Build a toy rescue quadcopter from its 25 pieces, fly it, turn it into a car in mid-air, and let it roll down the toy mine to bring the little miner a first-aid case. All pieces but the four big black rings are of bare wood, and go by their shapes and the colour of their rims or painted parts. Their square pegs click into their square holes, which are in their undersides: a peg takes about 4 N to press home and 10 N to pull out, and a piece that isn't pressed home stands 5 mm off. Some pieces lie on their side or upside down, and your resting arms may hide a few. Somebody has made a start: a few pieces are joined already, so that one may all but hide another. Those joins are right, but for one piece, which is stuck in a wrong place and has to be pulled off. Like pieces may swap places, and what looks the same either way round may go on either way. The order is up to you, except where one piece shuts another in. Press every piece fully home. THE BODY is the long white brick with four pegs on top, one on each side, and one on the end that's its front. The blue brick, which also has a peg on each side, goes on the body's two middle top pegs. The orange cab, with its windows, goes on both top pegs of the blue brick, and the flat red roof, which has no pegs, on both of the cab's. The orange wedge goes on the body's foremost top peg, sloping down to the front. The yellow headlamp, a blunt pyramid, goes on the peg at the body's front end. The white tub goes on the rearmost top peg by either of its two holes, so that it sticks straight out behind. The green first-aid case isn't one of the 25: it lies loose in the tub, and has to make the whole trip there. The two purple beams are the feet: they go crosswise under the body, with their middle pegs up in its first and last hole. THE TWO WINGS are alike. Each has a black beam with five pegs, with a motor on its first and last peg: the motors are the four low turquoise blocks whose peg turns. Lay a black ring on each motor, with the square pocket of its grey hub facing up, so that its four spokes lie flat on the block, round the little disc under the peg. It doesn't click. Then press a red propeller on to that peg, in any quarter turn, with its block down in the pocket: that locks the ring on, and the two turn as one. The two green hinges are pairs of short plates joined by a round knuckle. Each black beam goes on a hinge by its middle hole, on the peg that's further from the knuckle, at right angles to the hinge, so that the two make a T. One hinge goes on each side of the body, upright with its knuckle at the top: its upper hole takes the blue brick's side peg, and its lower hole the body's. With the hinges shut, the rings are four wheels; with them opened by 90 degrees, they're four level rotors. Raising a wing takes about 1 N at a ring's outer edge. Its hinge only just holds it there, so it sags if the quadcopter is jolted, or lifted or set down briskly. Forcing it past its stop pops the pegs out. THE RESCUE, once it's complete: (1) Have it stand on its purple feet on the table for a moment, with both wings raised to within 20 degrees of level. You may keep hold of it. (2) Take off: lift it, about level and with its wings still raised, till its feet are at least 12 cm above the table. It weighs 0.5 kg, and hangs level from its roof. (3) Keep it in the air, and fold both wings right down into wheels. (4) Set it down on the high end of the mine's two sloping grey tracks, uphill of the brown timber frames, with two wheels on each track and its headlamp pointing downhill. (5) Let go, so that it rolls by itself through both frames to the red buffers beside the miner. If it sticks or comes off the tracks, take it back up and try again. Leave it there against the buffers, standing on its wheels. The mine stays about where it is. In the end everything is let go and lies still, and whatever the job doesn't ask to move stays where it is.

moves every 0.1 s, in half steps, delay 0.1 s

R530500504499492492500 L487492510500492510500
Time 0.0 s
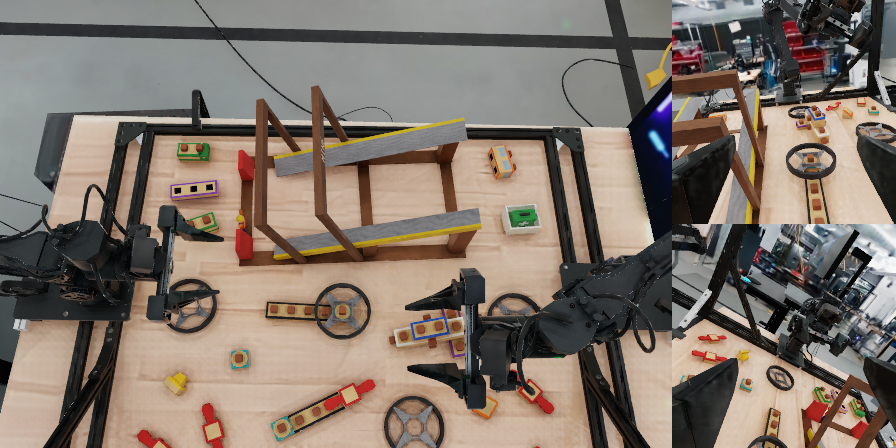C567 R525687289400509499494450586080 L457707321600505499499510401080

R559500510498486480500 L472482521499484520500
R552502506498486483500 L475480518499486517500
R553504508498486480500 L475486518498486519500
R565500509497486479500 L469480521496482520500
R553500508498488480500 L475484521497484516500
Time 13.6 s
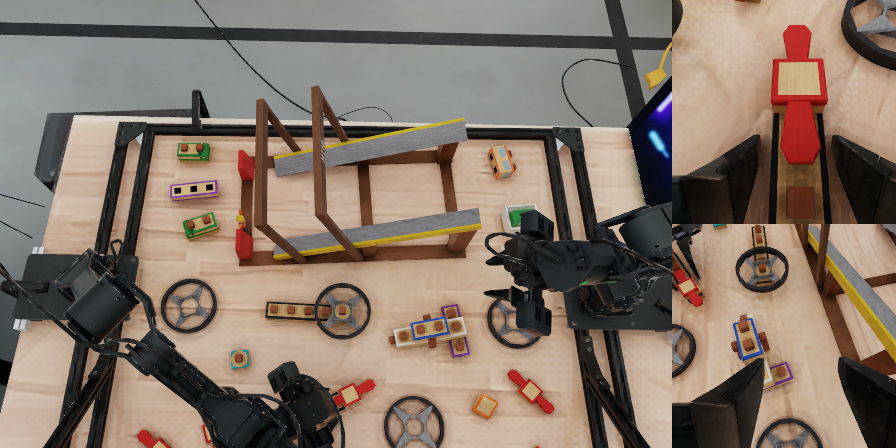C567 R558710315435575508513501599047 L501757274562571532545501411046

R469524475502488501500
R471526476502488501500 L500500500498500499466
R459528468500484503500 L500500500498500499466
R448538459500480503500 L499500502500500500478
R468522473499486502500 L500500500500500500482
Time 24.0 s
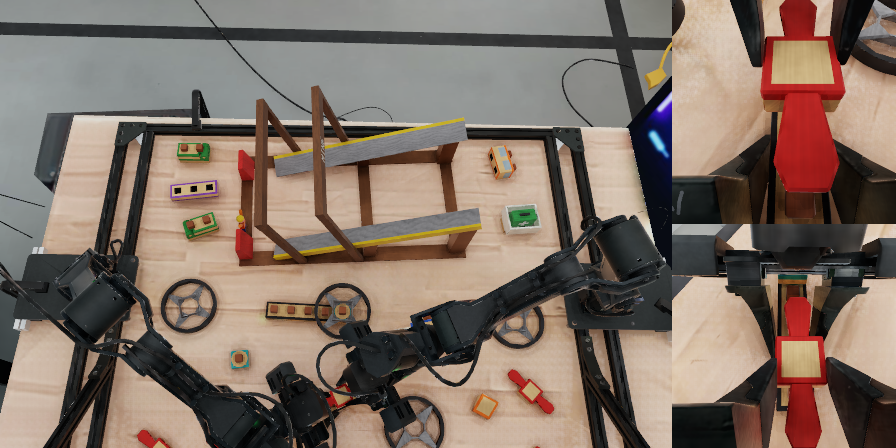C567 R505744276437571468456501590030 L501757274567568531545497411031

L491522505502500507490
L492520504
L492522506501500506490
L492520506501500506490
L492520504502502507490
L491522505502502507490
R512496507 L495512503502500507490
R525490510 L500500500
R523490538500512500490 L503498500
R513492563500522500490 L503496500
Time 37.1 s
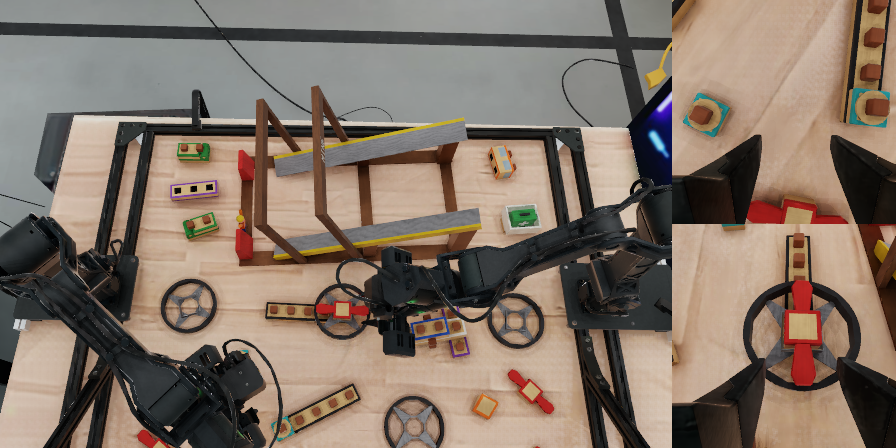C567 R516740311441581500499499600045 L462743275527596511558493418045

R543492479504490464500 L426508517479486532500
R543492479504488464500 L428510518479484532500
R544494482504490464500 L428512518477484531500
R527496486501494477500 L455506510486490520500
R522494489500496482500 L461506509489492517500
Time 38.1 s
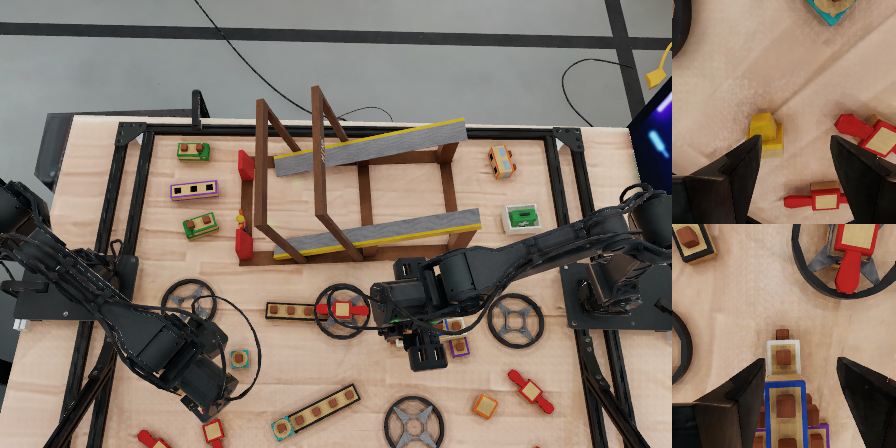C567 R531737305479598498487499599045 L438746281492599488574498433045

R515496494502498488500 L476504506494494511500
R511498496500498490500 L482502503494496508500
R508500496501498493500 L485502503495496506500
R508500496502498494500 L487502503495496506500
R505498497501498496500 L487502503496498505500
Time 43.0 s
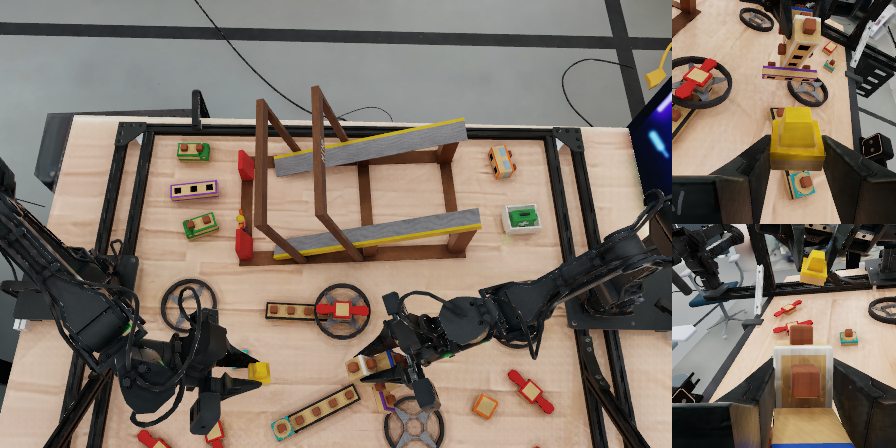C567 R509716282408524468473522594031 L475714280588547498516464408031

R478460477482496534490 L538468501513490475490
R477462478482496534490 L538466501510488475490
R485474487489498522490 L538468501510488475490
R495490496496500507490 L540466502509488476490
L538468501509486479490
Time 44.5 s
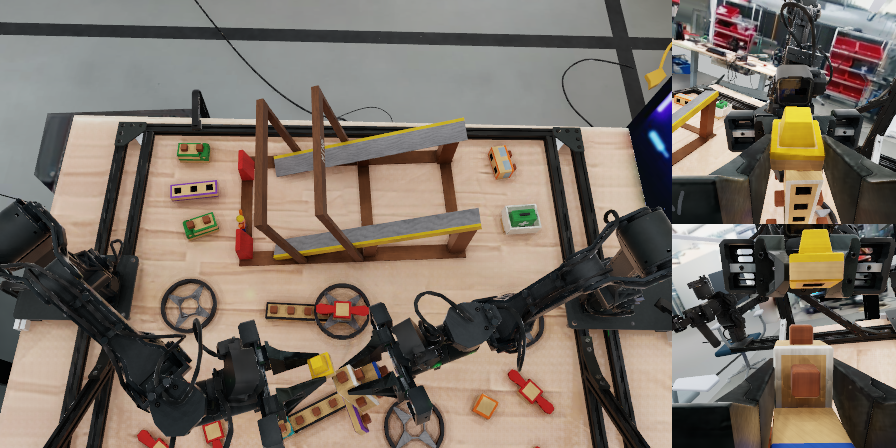C567 R505709277407501464466526590031 L498697281595505530530474408031

L511490499501494496490
L510492500501494496490
L508492499
L508492499501496498490
L508492499501496498490
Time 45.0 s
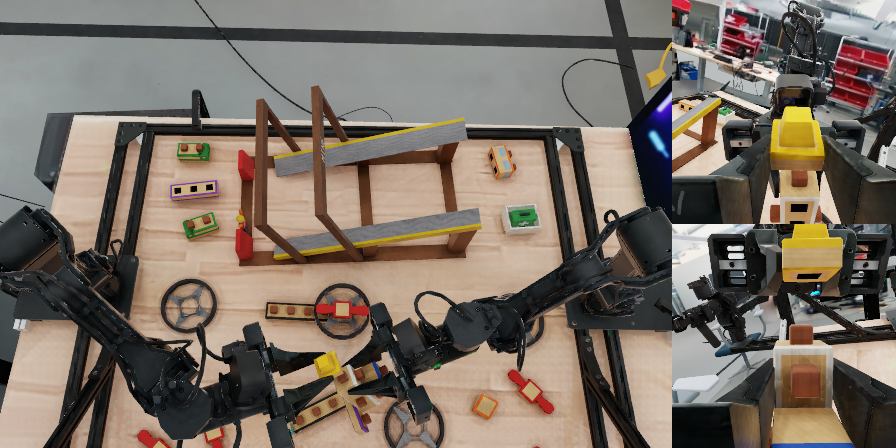C567 R505709277407500464466526590031 L500694281594502534533473409031

L507494501500496497490
L504498501
hold
hold
hold
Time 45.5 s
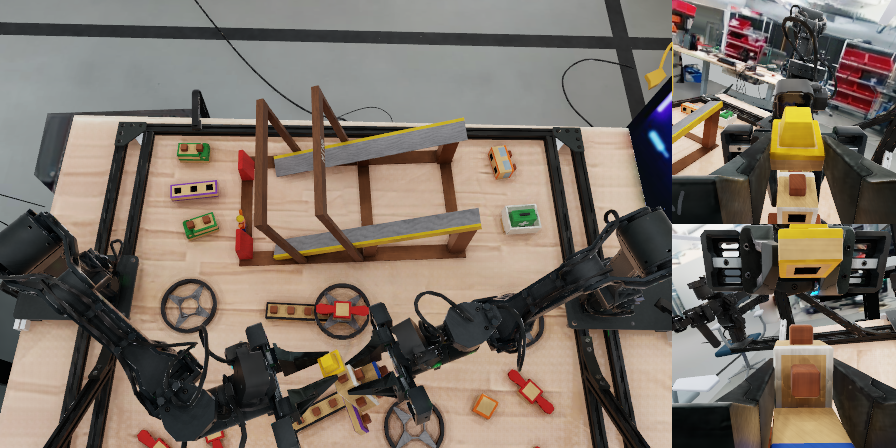C567 R505709277407500464466526590031 L501694281594501535534473410031

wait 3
L503508497
L505516494
L506518492
L507514495
L504512495
L503508497
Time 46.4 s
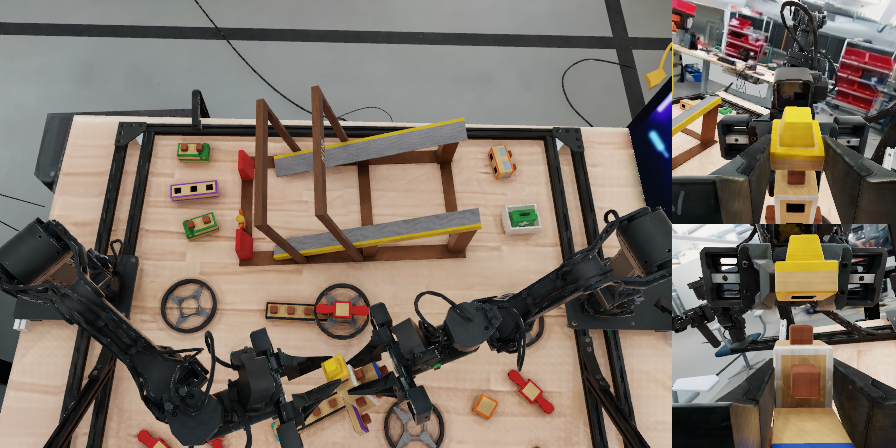C567 R505709277407500464466526590031 L503698280593501536534473410031

L503510497499502502490
L503510497
L503510497
L501506496
hold
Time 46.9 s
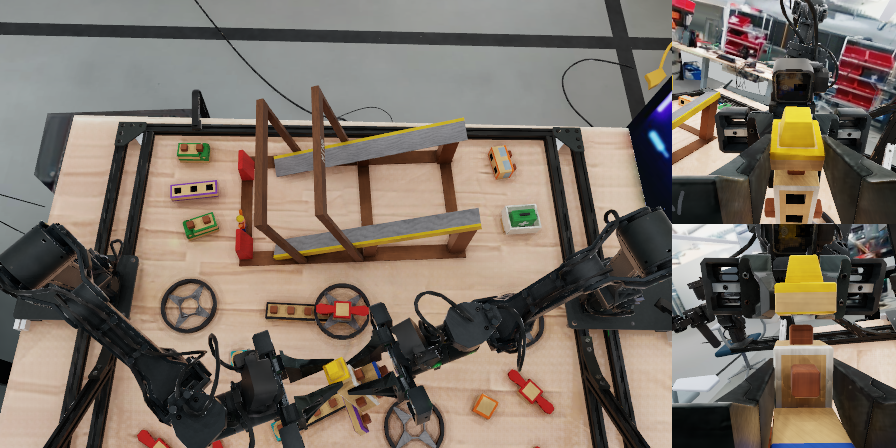C567 R505709277407500464466526590031 L503700279594502535534473410031

hold
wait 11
L503504500498502499490
L504506498
L504506498
L503508500
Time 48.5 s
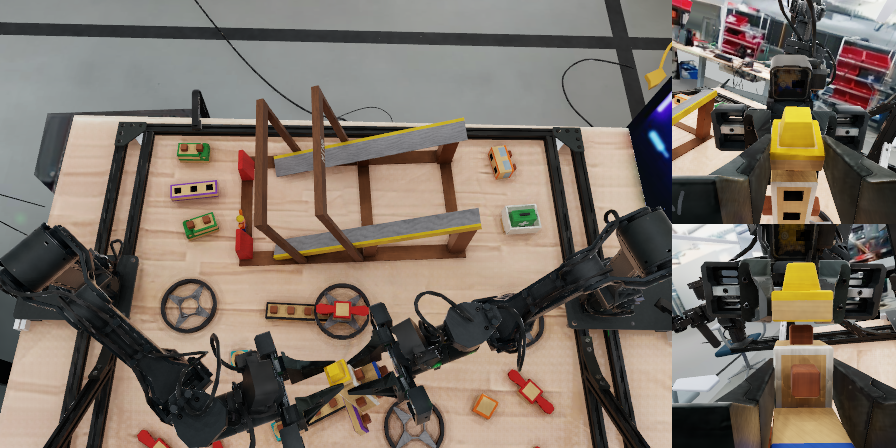C567 R505709277407500464466526590031 L504701279594501534533472410031

L504510498
L503506500
hold
hold
hold
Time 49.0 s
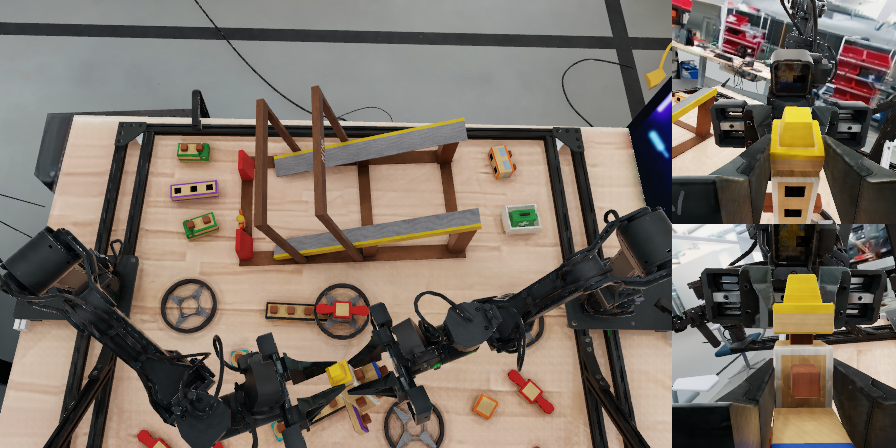C567 R505709277407500464466526590031 L504702279594501534533472410031

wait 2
L501510498
L501518498
L501522498
L503524497
L503526497
L503528500
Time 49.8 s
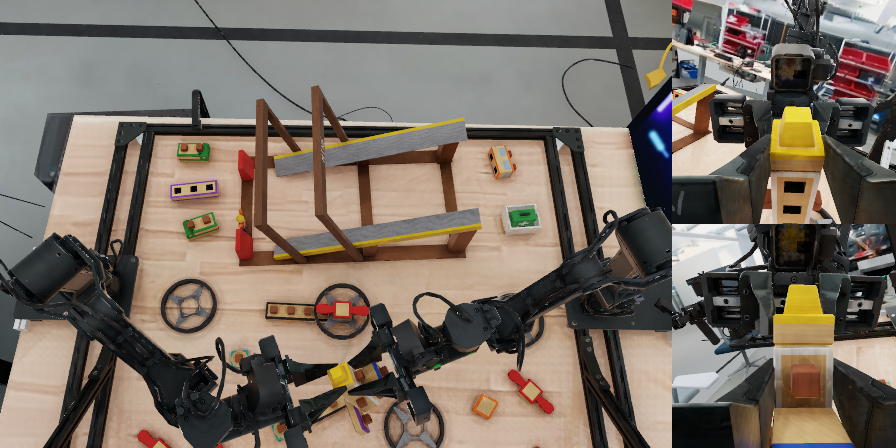C567 R505711277407502464466526590031 L505705278594500534533471410031

R499496502 L501520498
R500494500 L501522498
R499494502 L501524498
R499494502 L501524498
R499492502 L502520501
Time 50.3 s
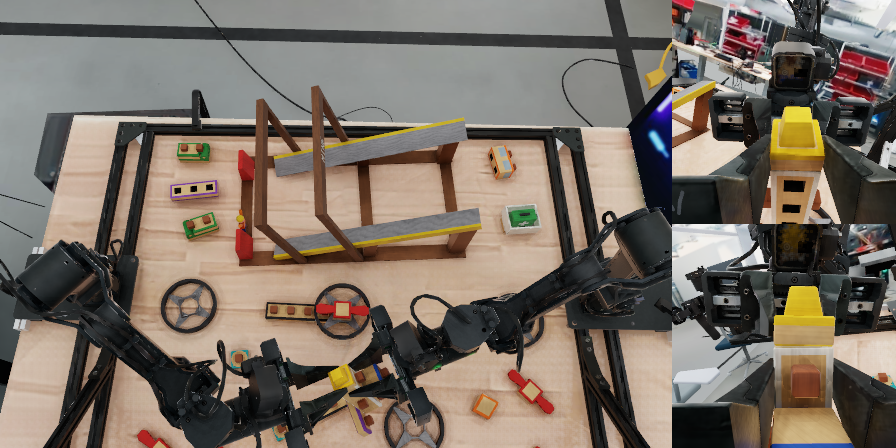C567 R505712276407504463466527590031 L505707278594499535533469411031

R499494502 L502520501
R499490502 L500524500
R499490502 L501526498
R499488502 L503526500
R497484500 L502524501
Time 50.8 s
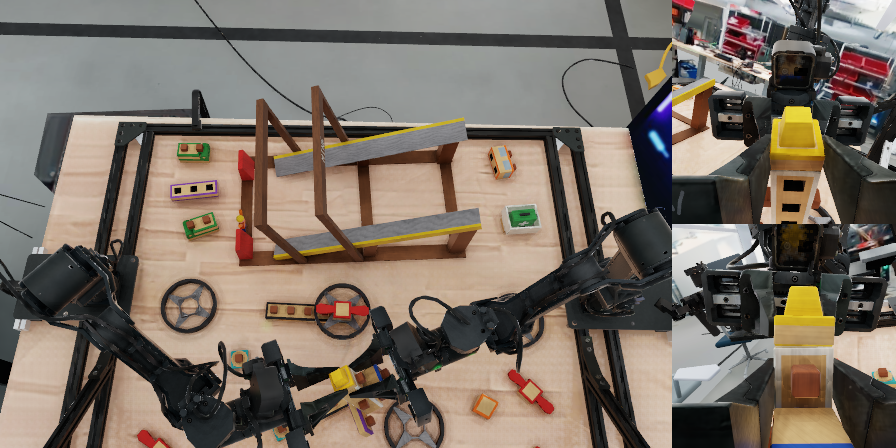C567 R506714276407506463466527590031 L505709278594499535533468411031

R497484503 L500520503
R496482502498500506490 L500518503
R496482505498502506490 L500518500
R496484505 L500518500
R497484503 L500516500
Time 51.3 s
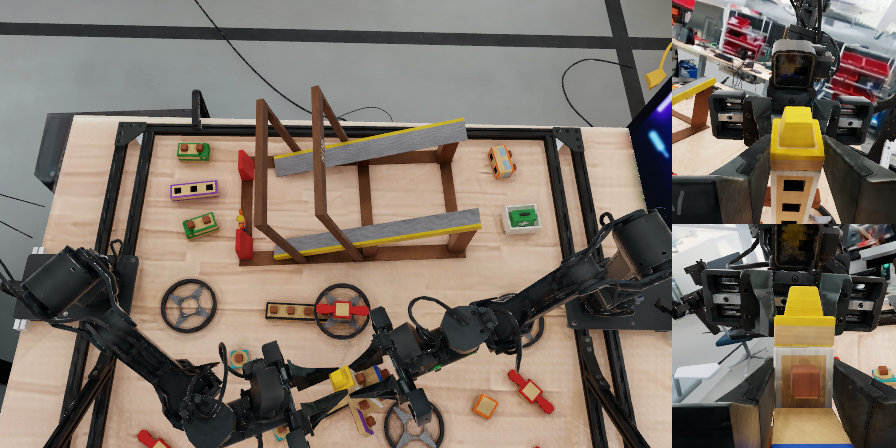C567 R506714276407506463466527590031 L505709278594499535533468411031

R497482503 L500516500
R496482502 L499518502
R496482502 L500518500
R496482502 L500518500
R497480503 L499514502
R497480503 L499506502
R497482503 L497496503505502504490
R497484503 L497488503
R499484502 L497486503
R498490499 L497482503
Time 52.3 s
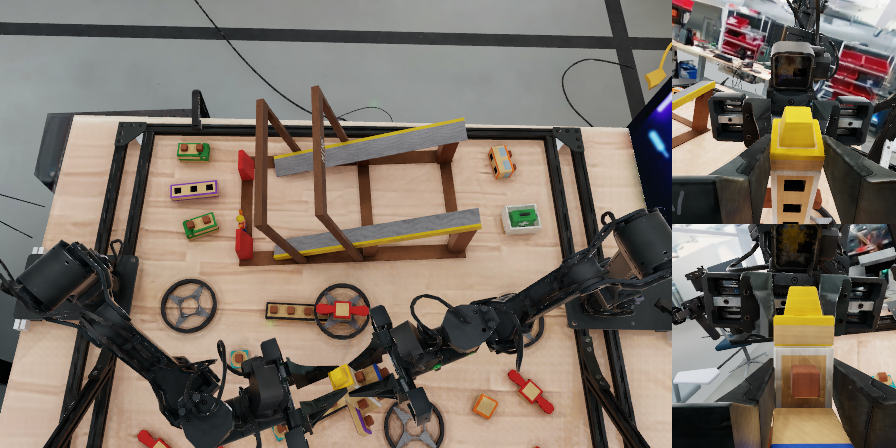C567 R505712277407503464466527590031 L505707278594500534533470410031

R500494500 L497478503
R499498502 L497478503
L496476505
R501504498 L497486500
R501510498 L500496500
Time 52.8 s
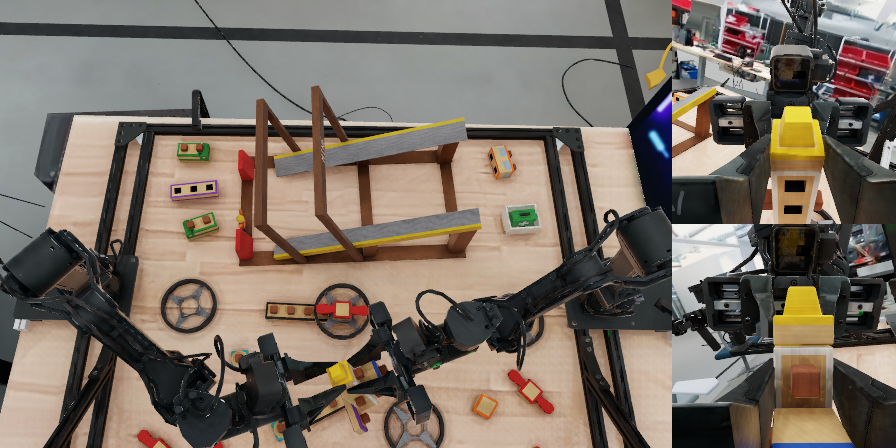C567 R505708277406498465466526590031 L504702279594501534533473410031

R501510498
R501506498
R500506500
R500506500
R502504501
R500504503
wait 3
L500508500
L500518497
L500516497500500500514
L500508500502500501512
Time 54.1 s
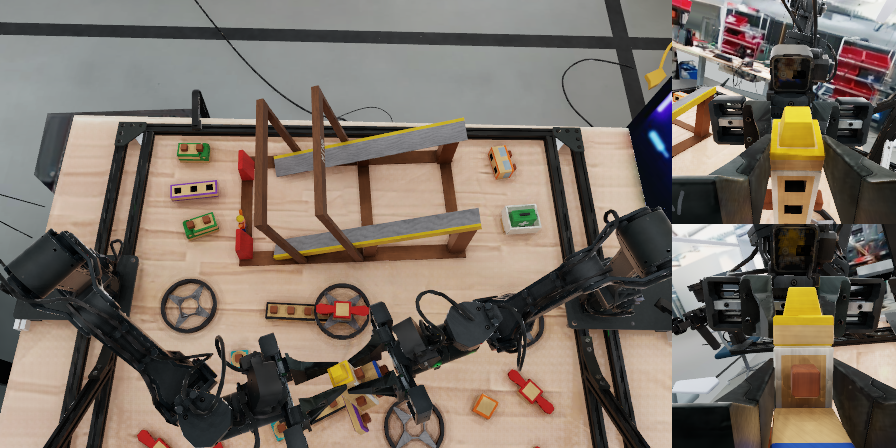C567 R505709277407500464466526590031 L505704279594501534533472410032

L500504500502500501509
R498492499 L500506500
R498494499 L499508502
R500496500 L500506500
R500498500 L484506497
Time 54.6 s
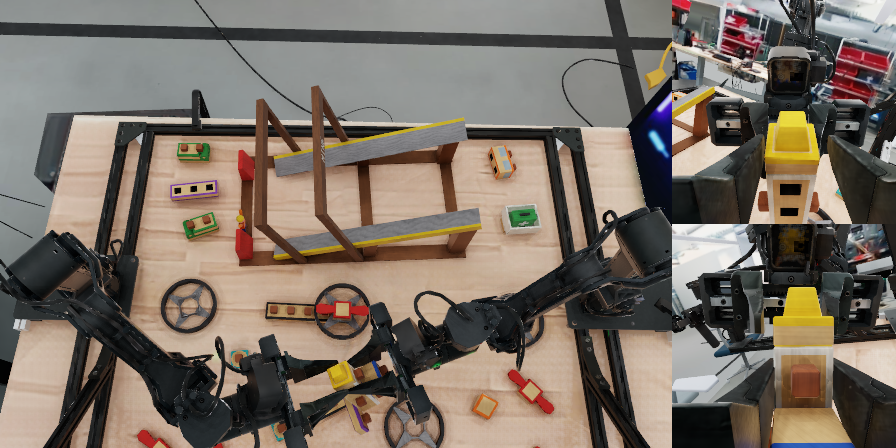C567 R505709277406500465466526590031 L505703278594501534532472410041

L469504490
L447500485
L433496484
L453498487
L472480515506498505500
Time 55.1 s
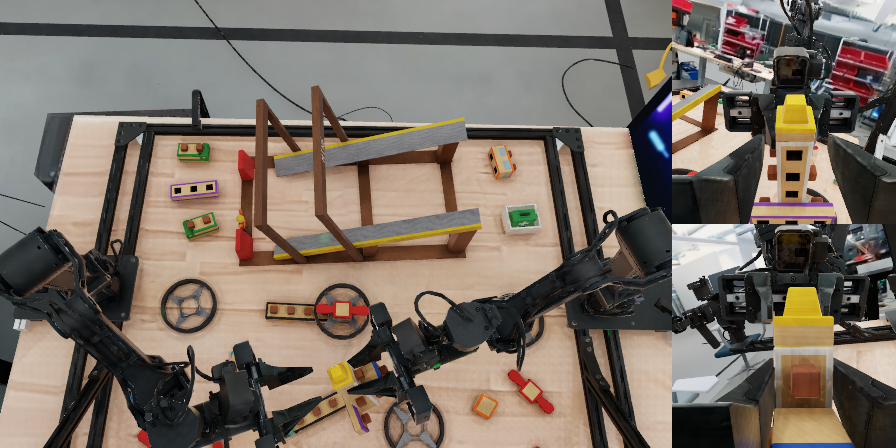C567 R505709277407500464466526590031 L493703275594500534533472410041

L475460539512496510500
L470452543512496510500
L469462547517496514500
L467464553518496515500
L473476545517496514500
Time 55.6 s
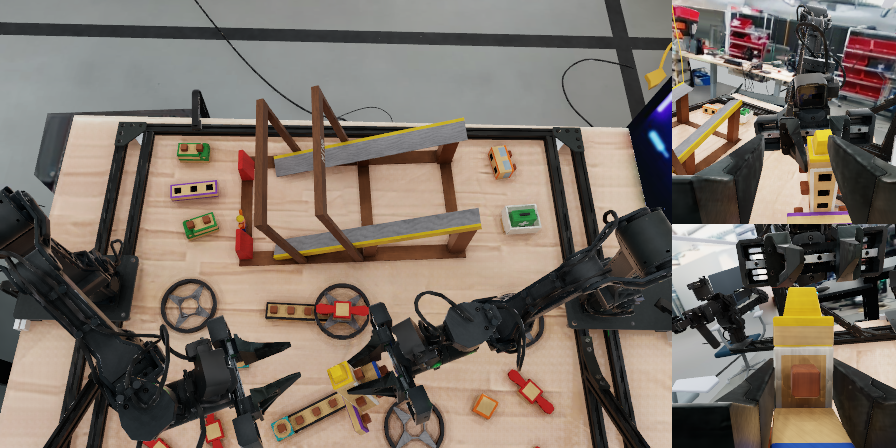C567 R505709277407500464466526590031 L486692286593505537538487408041

L472490547520494517500
L467498559526492524500
L477502541519496518500
L477502541516496521500
L469504553520494527500
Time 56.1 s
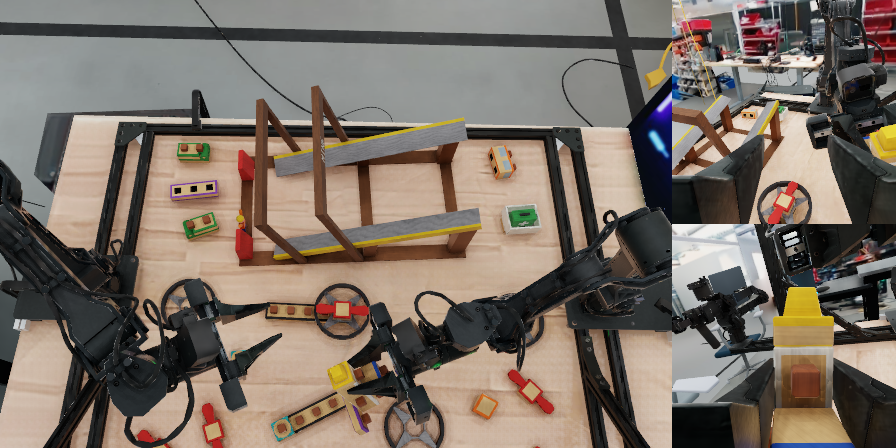C567 R505709277407500464466526590031 L480690297590512542542506409041

L477504541515496520500
L477504541513496521500
L469502550514496527500
L477504541512496523500
L477504541509496523500
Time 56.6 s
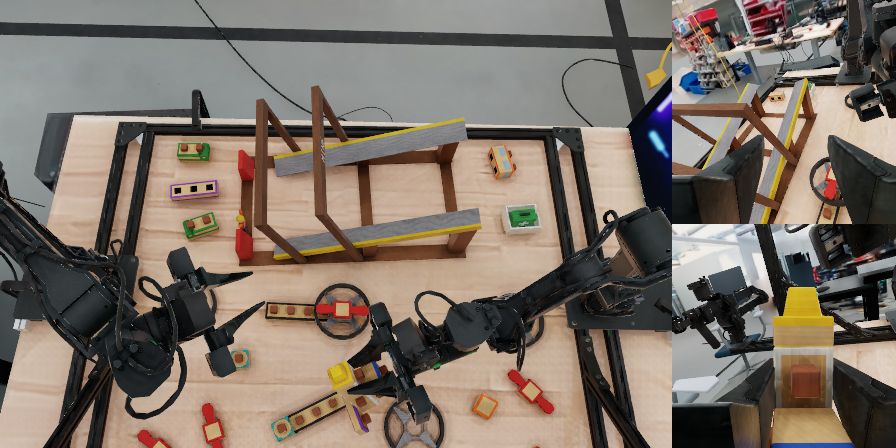C567 R505709277407500464466526590031 L473691309583526549542529414041

L471502551510494529500
L477502541508496522500
L474504541506496524500
L469502550504496529500
L477502541504496524500
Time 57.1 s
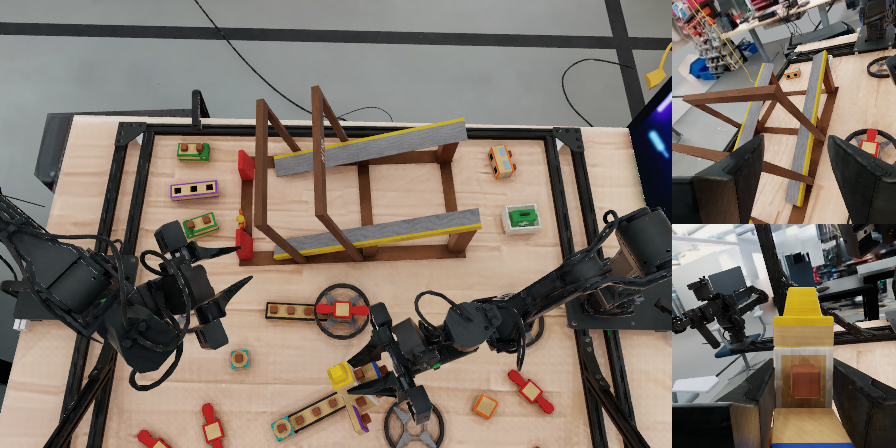C567 R505709277407500464466526590031 L466691321573540555537543418041

L477502541502496523500
L468504551501496530500
L475502539499496523500
L475502539498498524500
L471502551494496529500
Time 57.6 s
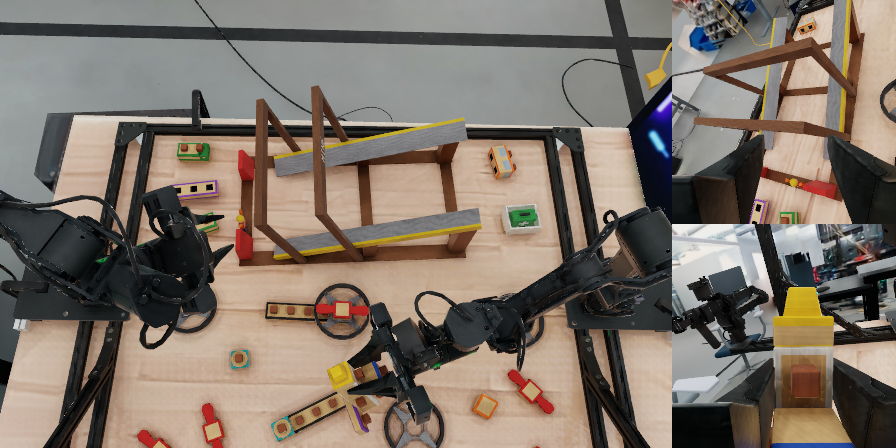C567 R505709277407500464466526590031 L461691331562553557532549419041

L477502541495496522500
L474504538495498522500
L470502548490496525500
L477502538493496521500
L477504538489496520500
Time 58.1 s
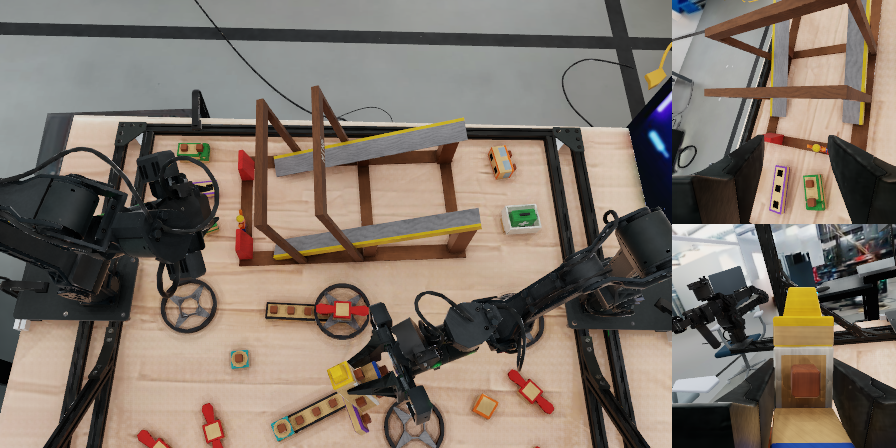C567 R505709277407500464466526590031 L453692343546570555523550417041

L469504550485496524500
L475502539489498520500
L475504536488498518500
L469504550482494522500
L477502538484496516500
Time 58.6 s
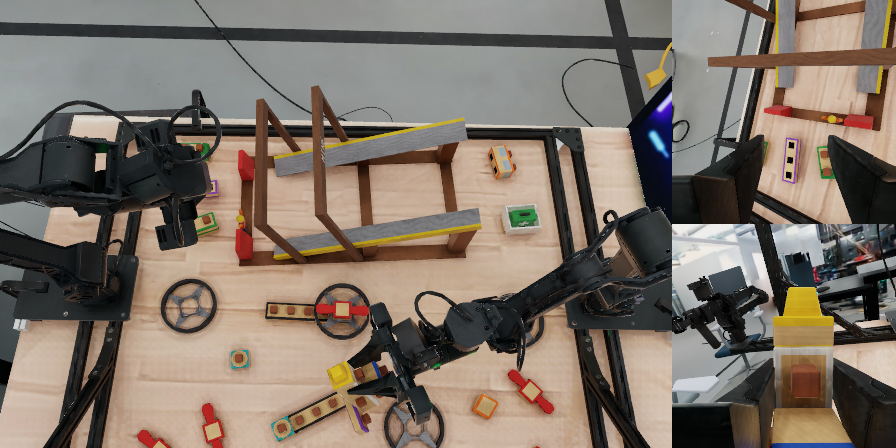C567 R505709277407500464466526590031 L446692354531583547520542412041

L479512535484498516500
L473520545479494519500
L469540550478494523500
L475556539480496525500
L484546526486496517500
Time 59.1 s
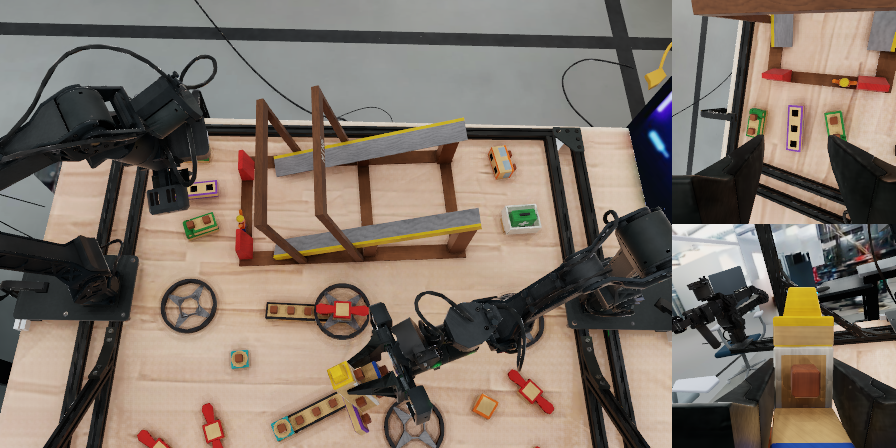C567 R505709277407500464466526590031 L440698363516592535518532407041

L488548521487498515500
L488562518488500518500
L488574521487498523500
L488572521486498520500
L486572520485498518500
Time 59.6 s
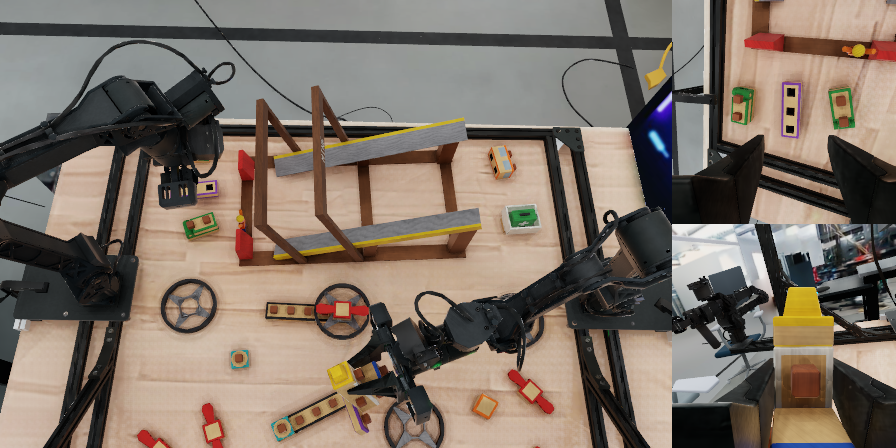C567 R505709277407500464466526590031 L436714369499597523516523404041

L485574518483498520500
L491546511490500512500
L494544511488500511500
L492556516487500513500
L488568518484500516500
